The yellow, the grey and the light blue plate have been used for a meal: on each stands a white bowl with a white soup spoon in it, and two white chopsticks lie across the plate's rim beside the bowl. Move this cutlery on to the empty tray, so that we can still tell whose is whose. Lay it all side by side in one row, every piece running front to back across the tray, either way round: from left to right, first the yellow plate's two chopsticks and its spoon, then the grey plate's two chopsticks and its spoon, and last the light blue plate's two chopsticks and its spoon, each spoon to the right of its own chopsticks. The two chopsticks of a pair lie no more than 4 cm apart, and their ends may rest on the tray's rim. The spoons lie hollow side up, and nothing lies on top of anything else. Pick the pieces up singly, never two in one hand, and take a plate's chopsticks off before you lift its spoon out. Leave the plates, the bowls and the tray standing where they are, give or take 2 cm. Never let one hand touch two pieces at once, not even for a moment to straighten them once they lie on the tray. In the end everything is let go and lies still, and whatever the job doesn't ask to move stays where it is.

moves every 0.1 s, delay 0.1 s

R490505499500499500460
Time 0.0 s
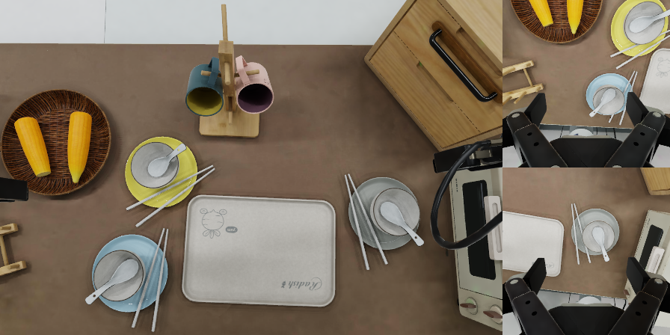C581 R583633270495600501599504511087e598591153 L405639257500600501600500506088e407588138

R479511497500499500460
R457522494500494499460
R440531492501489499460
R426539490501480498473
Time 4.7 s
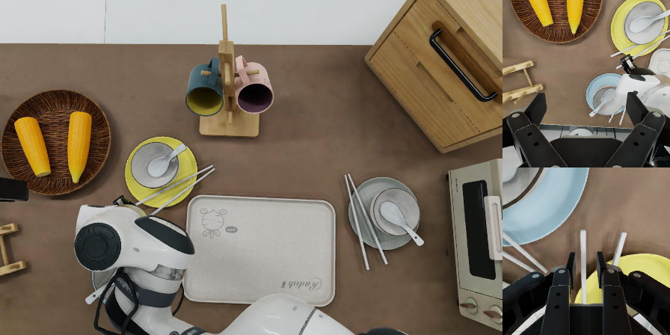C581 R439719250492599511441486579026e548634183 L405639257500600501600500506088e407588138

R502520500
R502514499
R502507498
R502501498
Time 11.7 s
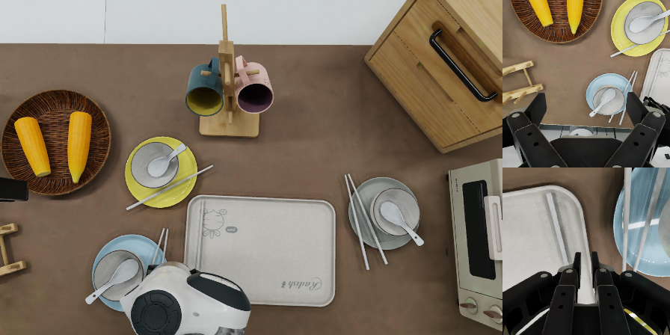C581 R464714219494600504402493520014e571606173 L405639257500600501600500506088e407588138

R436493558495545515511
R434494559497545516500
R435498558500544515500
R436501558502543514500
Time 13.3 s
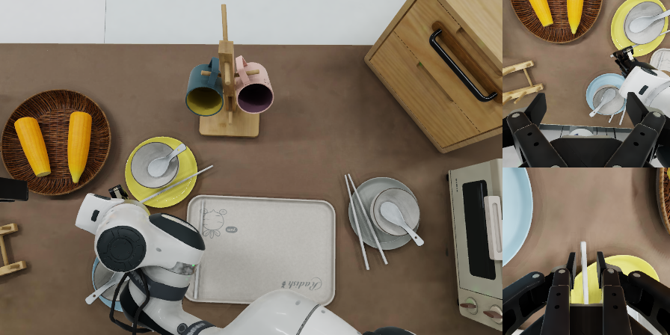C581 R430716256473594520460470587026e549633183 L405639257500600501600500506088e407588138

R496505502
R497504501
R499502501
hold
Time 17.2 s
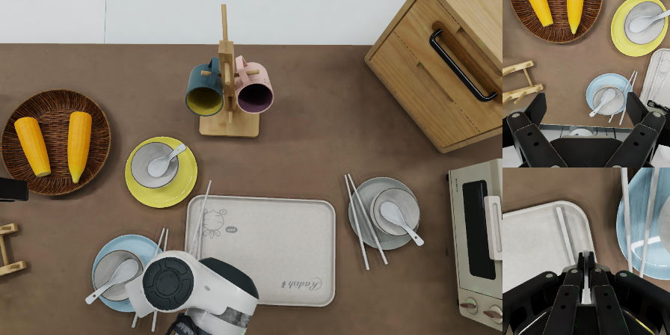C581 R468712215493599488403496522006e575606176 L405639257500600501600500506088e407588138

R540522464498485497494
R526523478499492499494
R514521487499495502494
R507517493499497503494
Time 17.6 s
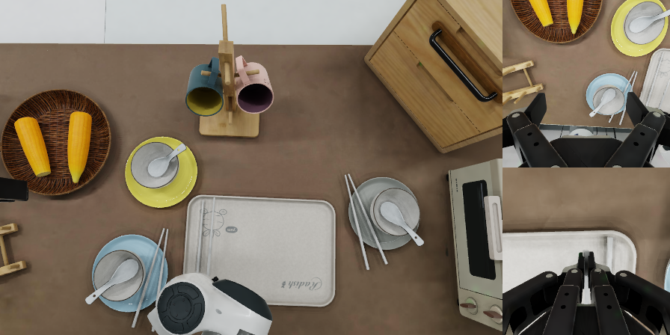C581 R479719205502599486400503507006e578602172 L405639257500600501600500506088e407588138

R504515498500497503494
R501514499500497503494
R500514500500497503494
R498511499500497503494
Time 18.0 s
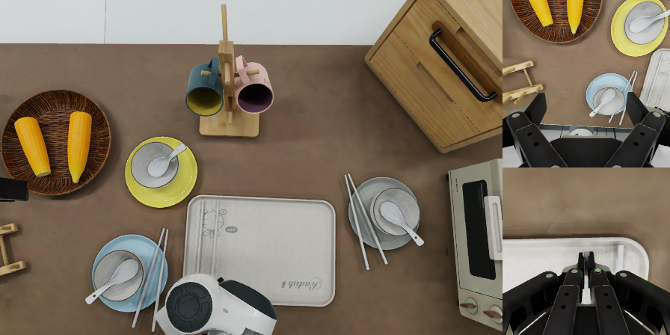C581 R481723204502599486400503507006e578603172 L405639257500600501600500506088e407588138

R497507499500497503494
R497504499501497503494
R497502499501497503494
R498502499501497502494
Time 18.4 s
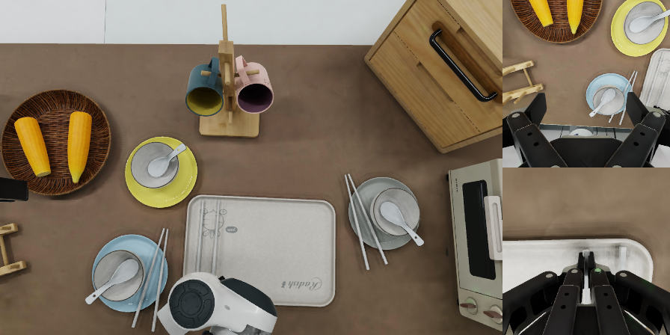C581 R481725204501599485400502507006e578603174 L405639257500600501600500506088e407588138

R498502499501497502494
R499502499501497502494
hold
hold
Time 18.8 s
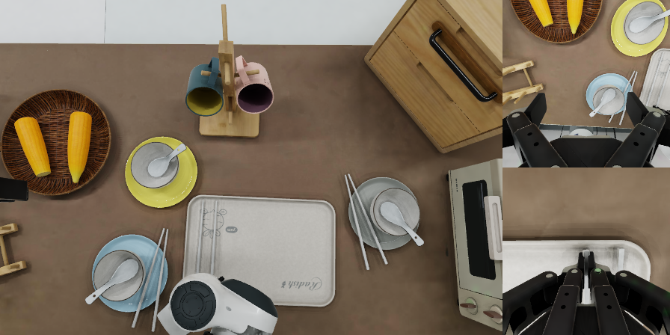C581 R480725204500599486400500505006e578603174 L405639257500600501600500506088e407588138

hold
R501498501
R501498501
R501498501
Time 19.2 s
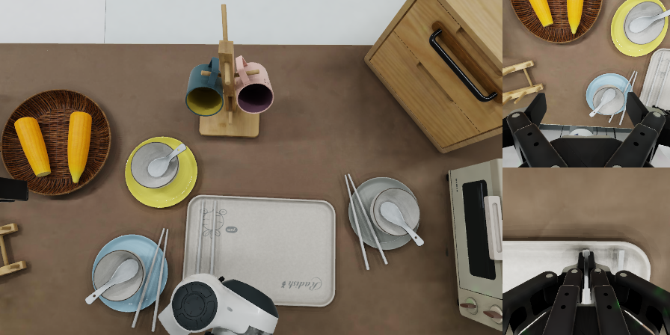C581 R480726204499599486400500504006e578603174 L405639257500600501600500506088e407588138

R501498500
R501498500
hold
hold
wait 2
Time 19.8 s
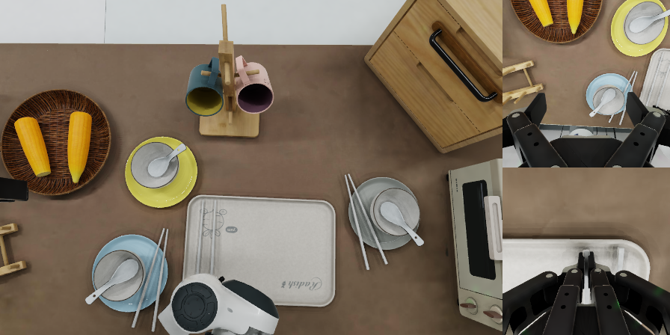C581 R480725204499599486400500504006e578603173 L405639257500600501600500506088e407588138

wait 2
R497500500
R495500500
R495500500
R496499500
R496499501499501500514
R496499501499501500508
R496499501499501500508
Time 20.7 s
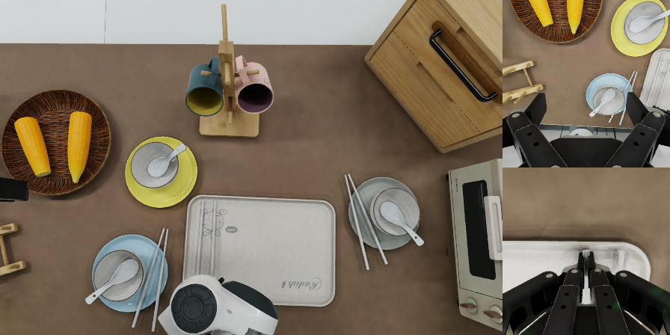C581 R480726204500599487400500504011e578603173 L405639257500600501600500506088e407588138

R497500501
R498500500
R498501499
R499502498
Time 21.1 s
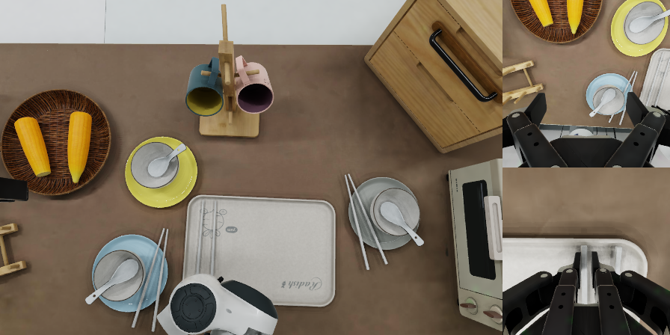C581 R479725204499599487400500504014e578603173 L405639257500600501600500506088e407588138

R499502498
R499502499
hold
hold
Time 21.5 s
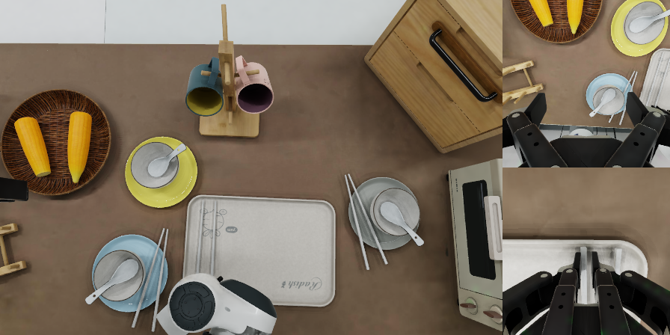C581 R479725204500599486400500504014e577604174 L405639257500600501600500506088e407588138

hold
hold
R500490500
R500481501
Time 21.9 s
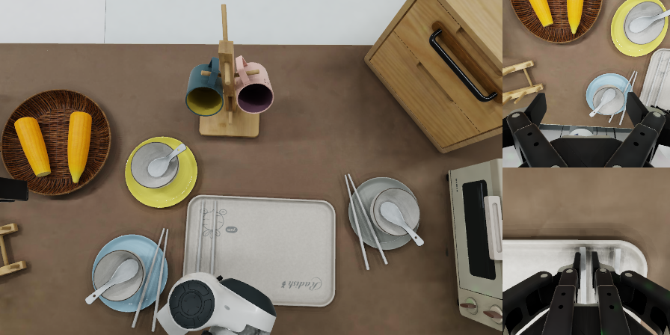C581 R479725204500599485400500505014e577604174 L405639257500600501600500506088e407588138

R498472514501501500500
R497466527502502501500
R494463549506508503522
R492464566509515505522
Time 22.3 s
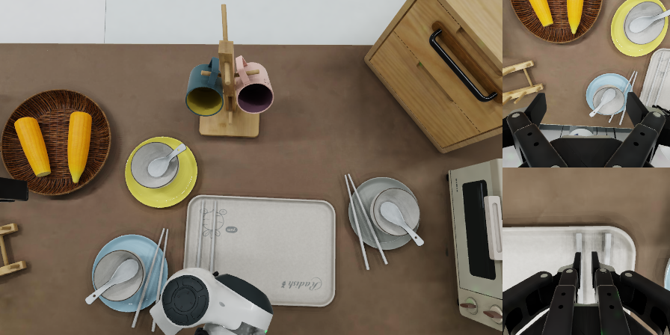C581 R477719209499599487400500507014e577604174 L405639257500600501600500506088e407588138

R491467578513521506521
R490470584516524506507
R487473586519526506500
R483475585520526506500
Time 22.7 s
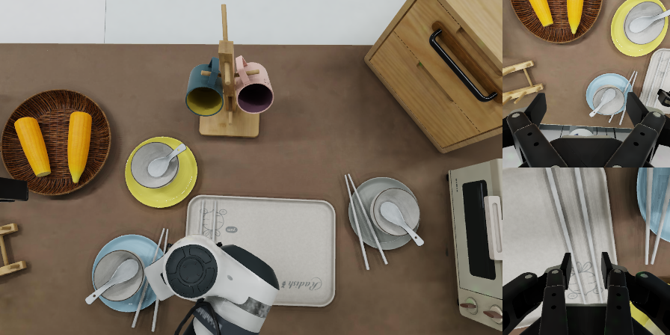C581 R474709232492600500404492528036e577604175 L405639257500600501600500506088e407588138

R480477585520526505500
R479478586520527504500
R478480588520527502500
R477481590520527501500
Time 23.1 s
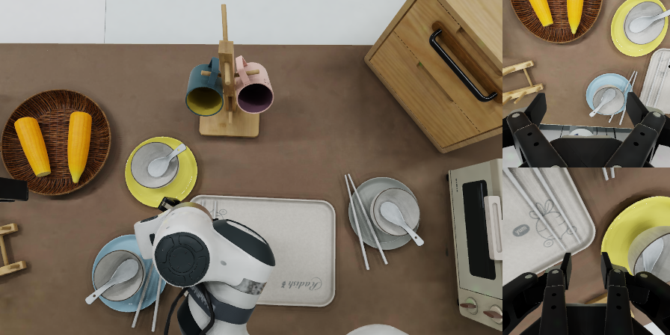C581 R471701254491598519414482548036e574607176 L405639257500600501600500506088e407588138

R479487587518525500500
R480493584516522499500
R483506570512516499500
R485516557508510499500
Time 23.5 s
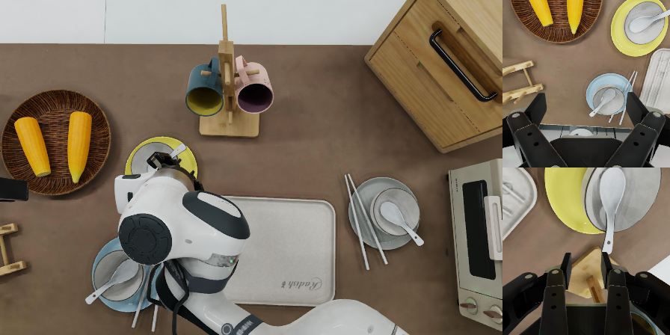C581 R466694280499592540431471566036e563618182 L405639257500600501600500506088e407588138

R490522539505506499500
R494522527503503500500
R498518518503502500500
R500514512
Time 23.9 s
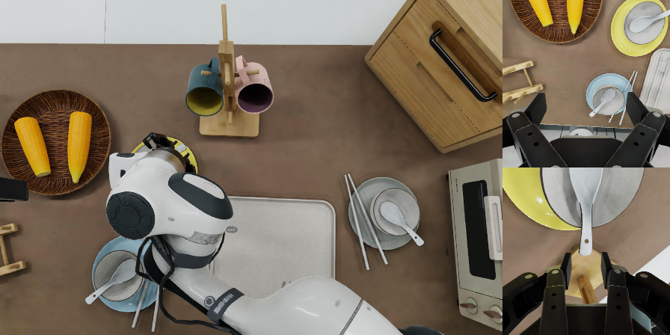C581 R463700289502590543435469569036e555629186 L405639257500600501600500506088e407588138

R501508510
R500504508
R501502508
R501502508
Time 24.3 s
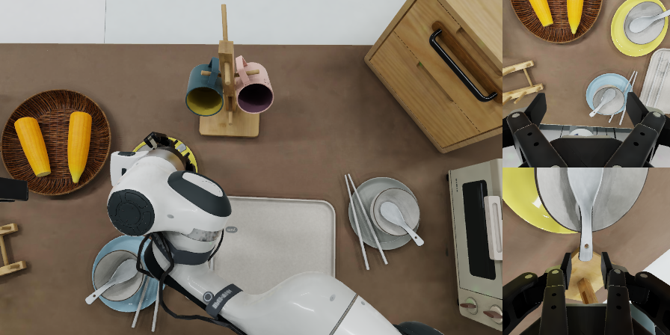C581 R463702290503590543436469570036e555631187 L405639257500600501600500506088e407588138

R502503508
R502503508
R501503507
R500502505
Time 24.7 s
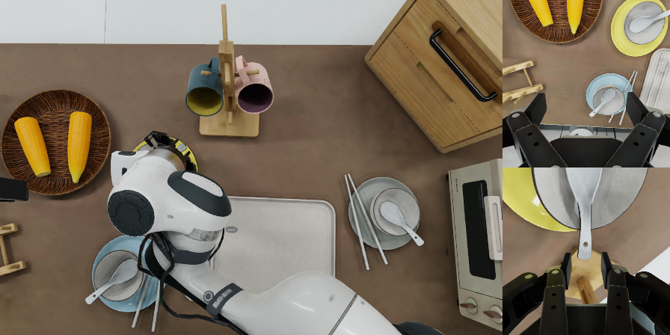C581 R463703291504589545436468569036e555631187 L405639257500600501600500506088e407588138

R499501503
hold
hold
hold
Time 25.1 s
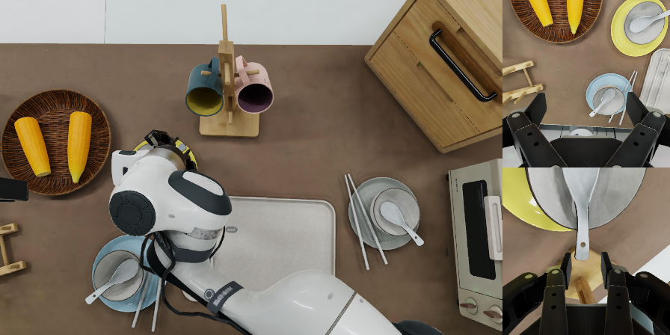C581 R463703292503589546435467569036e554632187 L405639257500600501600500506088e407588138

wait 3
R500510501
R500519501
R500523501
R500522501
R501514500
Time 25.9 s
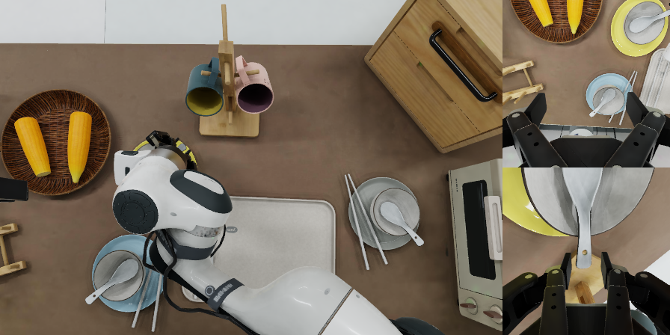C581 R462707292503589545435467569036e554633188 L405639257500600501600500506088e407588138

R501507499
R501500499
R501498499
R502497499500500499464
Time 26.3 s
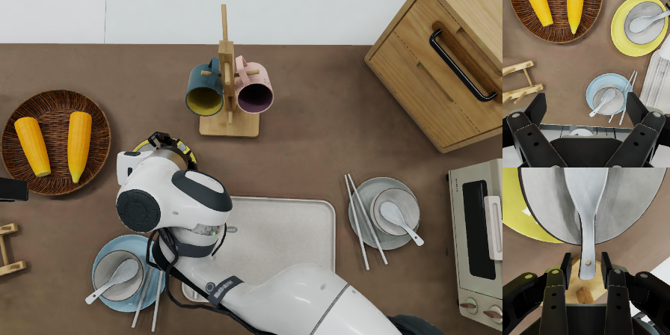C581 R462710292503589545435467569036e554635188 L405639257500600501600500506088e407588138

R502496499500500499464
R502496499500500499465
R502497498500500499482
R502485497500500499482
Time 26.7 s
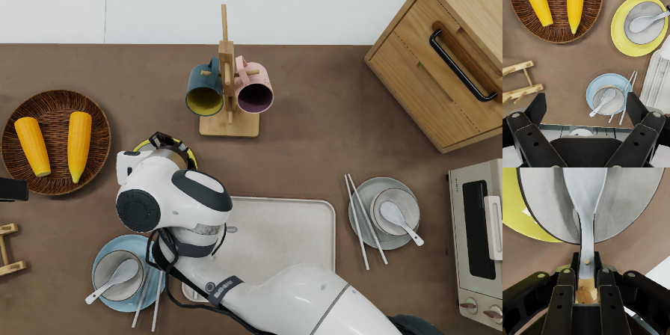C581 R462710293502589545436467569018e554634188 L405639257500600501600500506088e407588138

R503472496500500499482
R507458484498505500490
R512449471496510500490
R517457454491523502490
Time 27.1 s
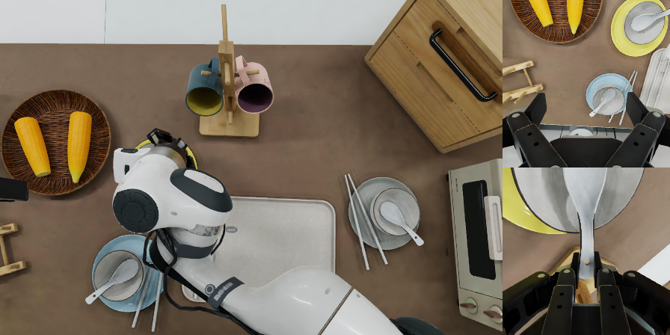C581 R462705294502588547437465569018e554633188 L405639257500600501600500506088e407588138

R521469440487533504490
R524486433486541507490
R525497431486544508490
R527504432487546510490
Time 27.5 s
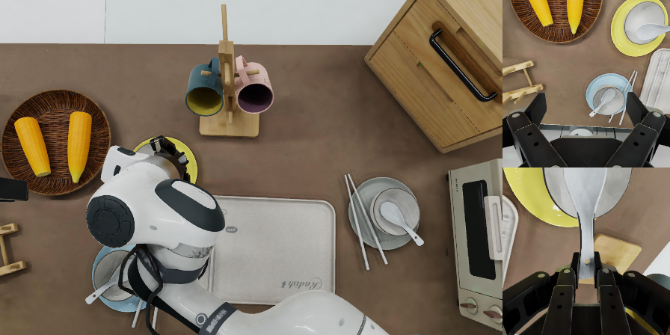C581 R466693280510593536466469589018e555625183 L405639257500600501600500506088e407588138

R529506433489547510490
R531506433491548511490
R533505432492548512490
R535505431494548513490
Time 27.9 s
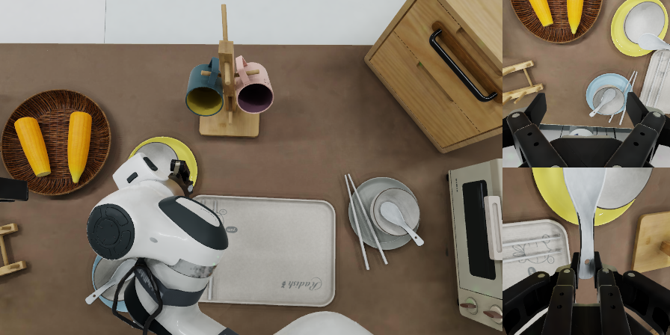C581 R470696265511597522515477596018e559617178 L405639257500600501600500506088e407588138

R536504432496548514490
R537505432499548514490
R538505432500548514490
R538508431503548514490
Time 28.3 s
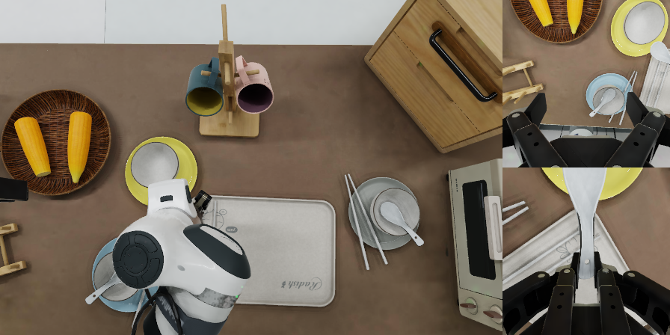C581 R474698249505599515562485577018e566606169 L405639257500600501600500506088e407588138

R538509432504548513490
R538515433506548513490
R536519435508548512490
R534529442508544510490
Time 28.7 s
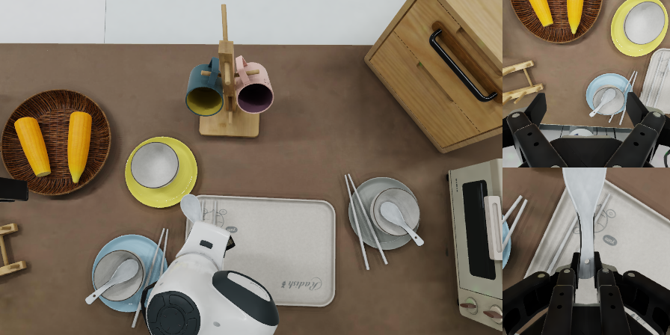C581 R480701234500598519593493537018e574597158 L405639257500600501600500506088e407588138

R532536450509539507490
R527539464507527504490
R521539476504516503490
R516532487502508501490
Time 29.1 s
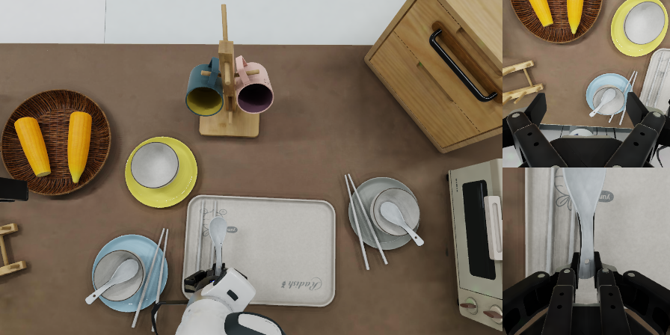C581 R486712220501596527600499501018e577594151 L405639257500600501600500506088e407588138

R512527494501504501490
R508522496
R505520496
R504517496
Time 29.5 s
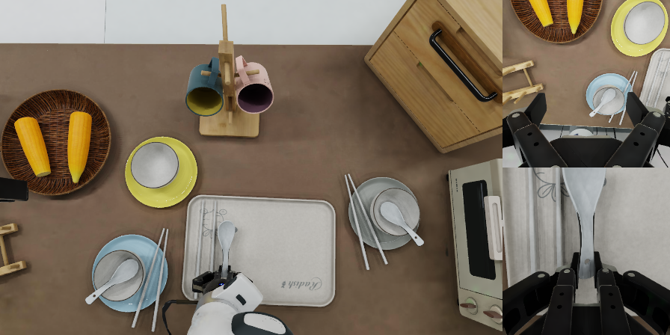C581 R488720219500596528600501495018e576594152 L405639257500600501600500506088e407588138

R504516496
R504511496
R505507496
R505503496
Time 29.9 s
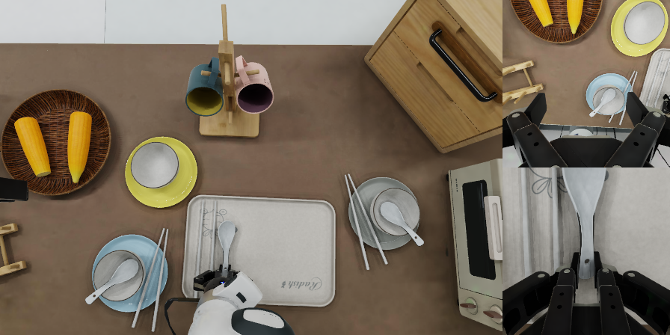C581 R488724219500596527600501495018e574596154 L405639257500600501600500506088e407588138

R505501496
R505501496
R505501496
R505501496
R504500497
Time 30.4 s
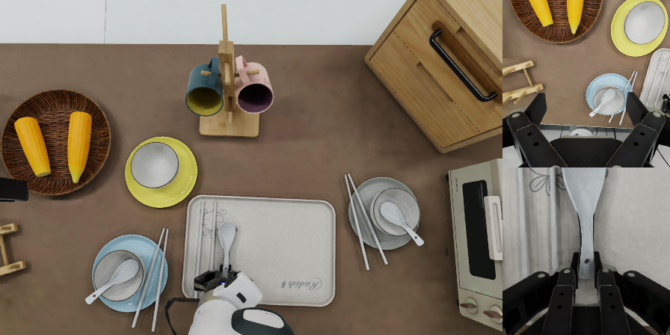C581 R488725218501596527600501495018e574596154 L405639257500600501600500506088e407588138

R503499498
R502497499
R502497500
R501497500
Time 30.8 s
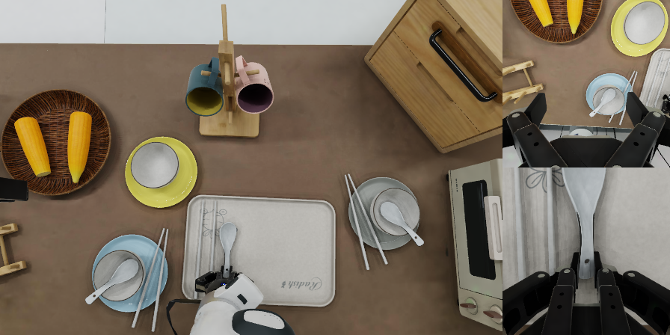C581 R489725218501596527600500495018e574596154 L405639257500600501600500506088e407588138

R501498500
hold
hold
hold
